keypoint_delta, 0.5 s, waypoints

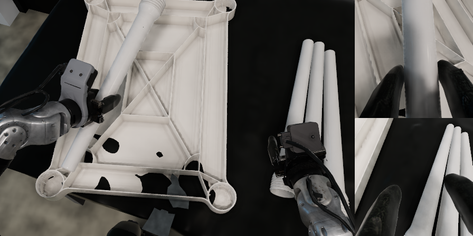R 210 578 225, 3 54 84, 95 -28 15, 47. L -145 588 317, 40 65 64, 90 -16 -40, 32. Camera 714, 0 91 42, 100 0 0

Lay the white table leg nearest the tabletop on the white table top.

R508511528533521486529543454 L505510504425515529480505492
